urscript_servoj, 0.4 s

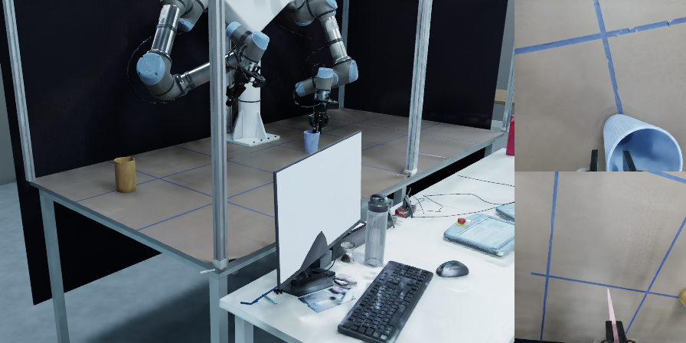R joints 71 -70 121 -158 128 -9, 388 -552 324, -43 -17 -89, 24 -97 7, 7. L joints -32 -135 -89 -94 -117 -57, 438 37 103, -3 -12 -99, -22 -97 12, 30. Camera 2000 -2177 726, -64 71 -30, 75 67 0
servoj([1.2428, -1.2300, 2.1177, -2.7553, 2.2325, -0.1643]) # right
rq_move(234) # right
servoj([-0.5667, -2.3593, -1.5580, -1.6355, -2.0373, -0.9921]) # left
rq_move(169) # left

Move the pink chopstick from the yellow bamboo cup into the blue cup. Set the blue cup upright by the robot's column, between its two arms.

servoj([1.0553, -0.9424, 2.0085, -2.7731, 2.2793, 0.0799]) # right
rq_move(255) # right
servoj([-0.6468, -2.2647, -1.7644, -1.4891, -2.0975, -0.9278]) # left
rq_move(128) # left
